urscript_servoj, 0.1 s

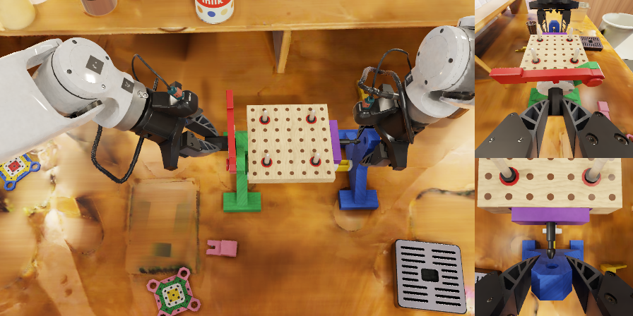R joints 38 -60 -75 -96 70 6 39, 418 -203 98, 0 25 -97, 100 -2 0, 43. L joints -7 -39 28 -92 -59 8 -46, 423 66 128, -2 -69 -72, -100 2 1, 24. Camera 94 39 784, 42 -1 -91, -4 -100 0
servoj([0.6576, -1.0394, -1.3060, -1.6765, 1.2207, 0.1078, 0.6748]) # right
rq_move(132) # right
servoj([-0.1159, -0.6882, 0.4873, -1.6088, -1.0328, 0.1456, -0.8077]) # left
rq_move(187) # left

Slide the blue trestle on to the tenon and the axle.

servoj([0.6568, -1.0412, -1.3034, -1.6784, 1.2229, 0.1088, 0.6754]) # right
rq_move(255) # right
rq_move(255) # left
